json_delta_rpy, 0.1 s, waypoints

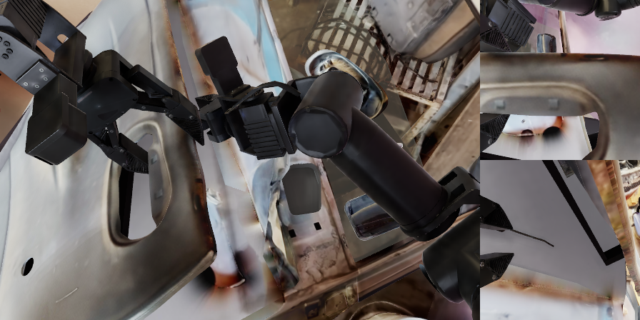R 546 12 165, 56 40 -73, 44 -89 -15, 29. L 379 37 361, -31 -50 -81, -21 86 -46, 71. Camera 156 -4 889, 35 -7 -94, -19 -98 0

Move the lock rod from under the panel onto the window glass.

{"right": {"position": {"x": -17.2, "y": 2.4, "z": -5.8}, "rotation": {"roll": 1.1, "pitch": -2.0, "yaw": -0.8}, "grip": 0.29}, "left": {"position": {"x": 0.0, "y": -0.5, "z": 0.2}, "rotation": {"roll": -0.1, "pitch": 0.0, "yaw": 0.0}, "grip": 0.28}}
